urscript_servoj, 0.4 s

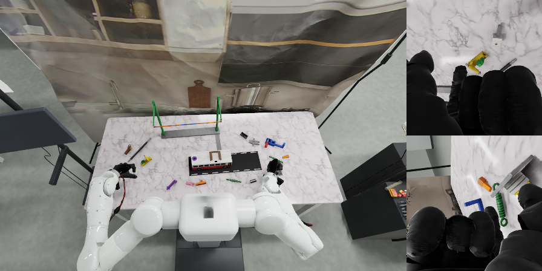R joints -119 -47 82 -108 -120 17 32, 361 -450 69, 13 -54 -83, -96 16 -25, 43, tips -9 -134 203, -13 -175 193, -12 -132 120, 20 -127 119, 24 -145 107. L joints 145 -42 -140 -117 20 -14 -39, 297 423 185, -3 -63 -78, 86 38 -34, 36, tips -20 135 211, -11 174 196, -15 134 118, 3 130 109, 11 131 104. Camera -185 2 1382, 52 1 -85, -2 -100 -2
servoj([-2.0794, -0.8160, 1.4391, -1.8763, -2.0931, 0.2889, 0.5575]) # right
rq_move(144) # right
set_thumb([-0.009, -0.134, 0.203]) # right
set_index([-0.013, -0.175, 0.193]) # right
set_middle([-0.012, -0.132, 0.120]) # right
set_ring([0.020, -0.127, 0.119]) # right
set_little([0.024, -0.145, 0.107]) # right
servoj([2.5387, -0.7306, -2.4456, -2.0424, 0.3542, -0.2384, -0.6750]) # left
rq_move(158) # left
set_thumb([-0.020, 0.135, 0.211]) # left
set_index([-0.011, 0.174, 0.196]) # left
set_middle([-0.015, 0.134, 0.118]) # left
set_ring([0.003, 0.130, 0.109]) # left
set_little([0.011, 0.131, 0.104]) # left

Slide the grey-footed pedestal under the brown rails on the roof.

servoj([-2.0241, -0.8434, 1.3682, -1.8007, -2.2117, 0.3215, 0.5727]) # right
rq_move(137) # right
set_index([-0.013, -0.175, 0.192]) # right
rq_move(160) # left
set_index([-0.011, 0.174, 0.197]) # left
